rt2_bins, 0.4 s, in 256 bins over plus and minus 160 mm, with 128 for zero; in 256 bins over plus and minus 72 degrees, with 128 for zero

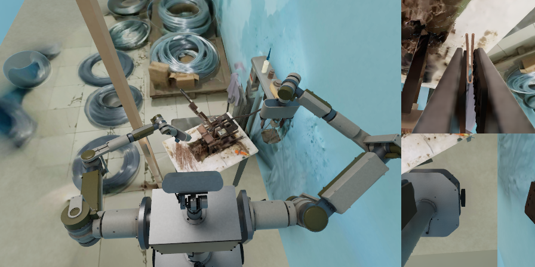R 429 -380 502, 2 0 -100, -1 -100 0, 84. L 613 47 160, 43 -31 -85, 59 81 0, 4. Camera -177 -5 1393, 54 -3 -84, -5 -100 0

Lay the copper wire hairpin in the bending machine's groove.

0 128 128 128 128 128 128 0 104 78 184 128 126 89 250
